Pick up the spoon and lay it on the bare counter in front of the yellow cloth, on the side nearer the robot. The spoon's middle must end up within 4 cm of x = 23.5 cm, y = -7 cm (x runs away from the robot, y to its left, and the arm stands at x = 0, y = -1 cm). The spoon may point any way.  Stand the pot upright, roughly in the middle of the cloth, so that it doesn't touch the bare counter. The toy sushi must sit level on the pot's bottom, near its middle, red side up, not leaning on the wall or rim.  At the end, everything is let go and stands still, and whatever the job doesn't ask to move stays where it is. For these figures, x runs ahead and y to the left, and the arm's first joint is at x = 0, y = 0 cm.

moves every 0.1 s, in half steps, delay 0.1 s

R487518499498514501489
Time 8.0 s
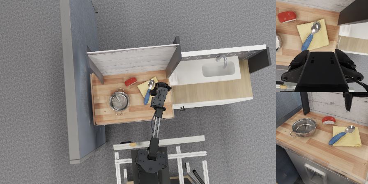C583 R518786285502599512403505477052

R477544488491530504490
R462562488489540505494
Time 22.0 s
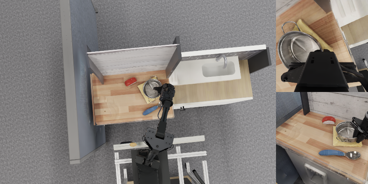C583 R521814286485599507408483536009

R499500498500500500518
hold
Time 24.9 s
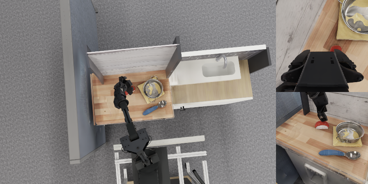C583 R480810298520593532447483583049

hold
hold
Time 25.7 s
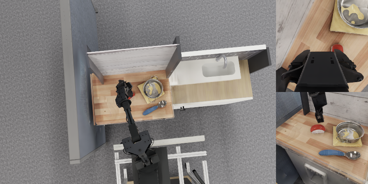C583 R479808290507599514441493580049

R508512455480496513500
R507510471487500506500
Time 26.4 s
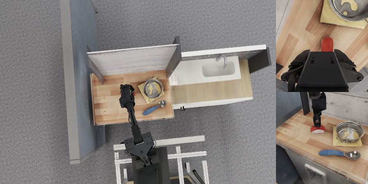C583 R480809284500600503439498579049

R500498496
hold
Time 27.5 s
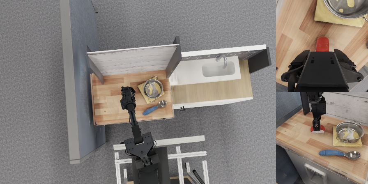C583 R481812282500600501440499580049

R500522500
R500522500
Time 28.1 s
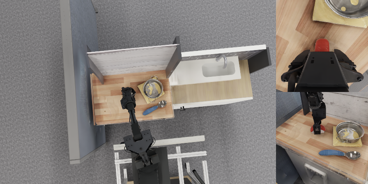C583 R481816282500600501440499580043

R499506503500500500464
R499506503500500500472
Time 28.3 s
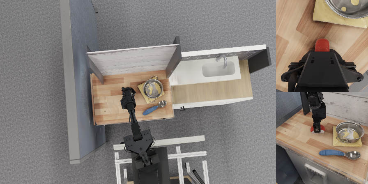C583 R481817282500600501439499579029

R500506500500500500472
R500504500500500500472
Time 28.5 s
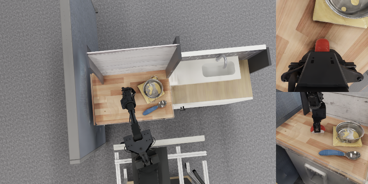C583 R481817282500600501439499579029

R501504502
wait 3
R499478503
R498454505
R511424510
R524402515
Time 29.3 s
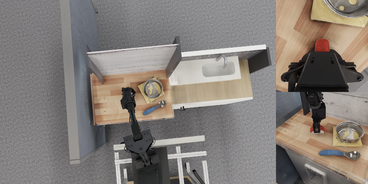C583 R481815281501600498439502579028

R564418531507500501490
R601450534507502501490
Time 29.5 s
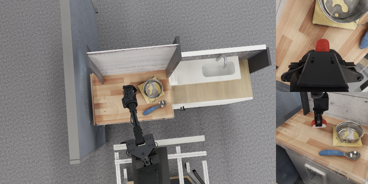C583 R484807283500600498438501578028

R622480529502506499490
R627490529502506499490
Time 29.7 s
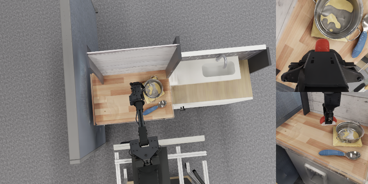C583 R494804286500600500437500578028

R597522521
R568550509
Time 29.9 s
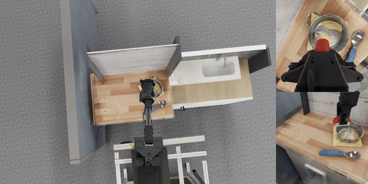C583 R506803289500600501438499579028

R529552502
R510542498
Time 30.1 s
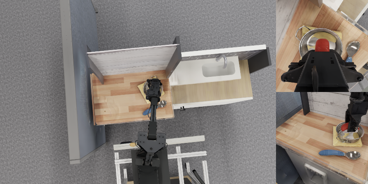C583 R512809290500600500440500580028

R500526500
R499516498
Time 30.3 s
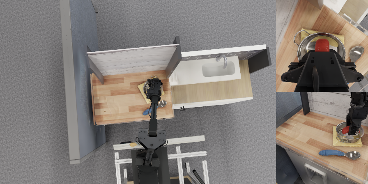C583 R512812291500600501440499580028

R499508498
R497504497
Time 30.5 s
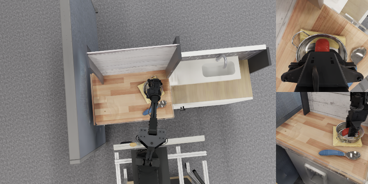C583 R512814291500600501440499580028

hold
hold
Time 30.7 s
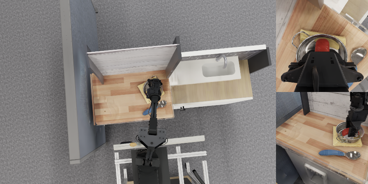C583 R512814291501600502440499580028

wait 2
R499500498500500500514
R499500498500500500514
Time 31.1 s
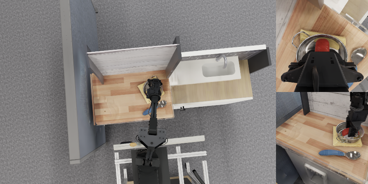C583 R512814291501600502440499580029

R499500498500500500512
R501496502
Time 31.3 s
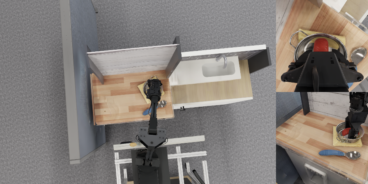C583 R512815290500600501440500580040

R501496502
R501496502
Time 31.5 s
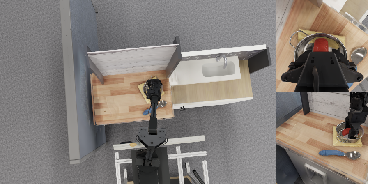C583 R512815290500600501440500580041

R499496503
R500468504
R501442506
R482418495
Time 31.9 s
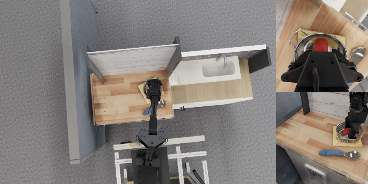C583 R512814290500600500440501580041

R466400487
R443420466
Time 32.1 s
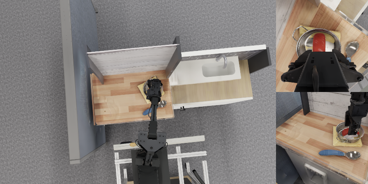C583 R511806288500600499440501580041

R422446452
R428468451
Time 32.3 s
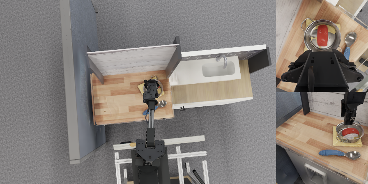C583 R505798286500600502441498581041

R443478460
R471486478
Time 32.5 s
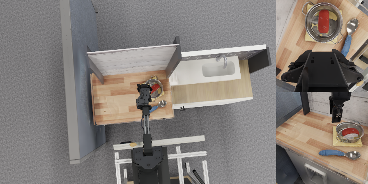C583 R498796282500600502440498580041

R489494490
R498498496
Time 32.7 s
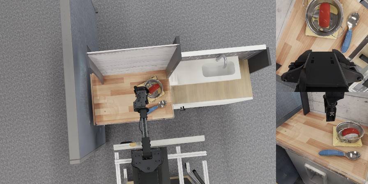C583 R496795280499600503440497580041

R498498496
R498498496
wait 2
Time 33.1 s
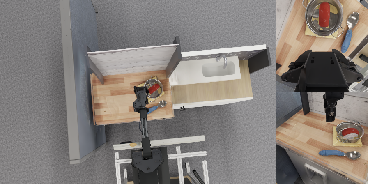C583 R496795280499600503440498580041

hold
hold
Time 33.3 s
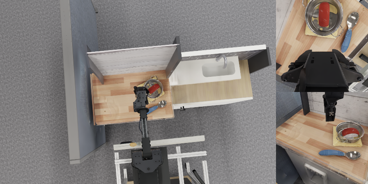C583 R496795280499600503440498580041

hold
hold
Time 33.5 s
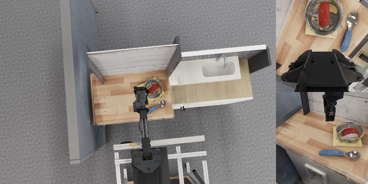C583 R496795280499600502440498580041

hold
hold
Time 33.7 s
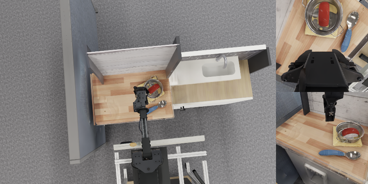C583 R496795280499600502440498580041

hold
hold
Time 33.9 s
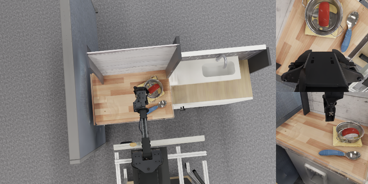C583 R496795280499600502440498580041

hold
hold
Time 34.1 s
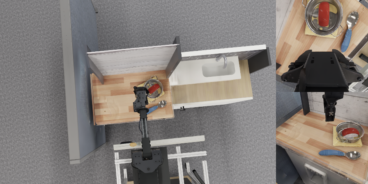C583 R496795280499600502440498580041

done
